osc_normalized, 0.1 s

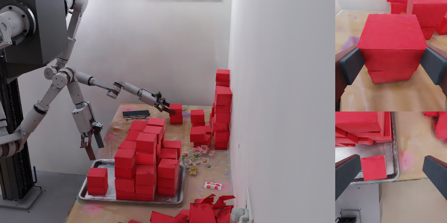R 389 -407 208, 25 1 -97, -3 -100 -2, 78. L 543 328 71, 87 13 -47, 15 -99 0, 59. Camera 886 -1699 990, -17 90 -41, 98 18 0

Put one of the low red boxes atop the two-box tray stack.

[0.000, 0.000, 0.000, 0.000, 0.000, 0.000, -1.00, -0.001, 0.002, 0.056, 0.000, 0.000, 0.000, -0.37]
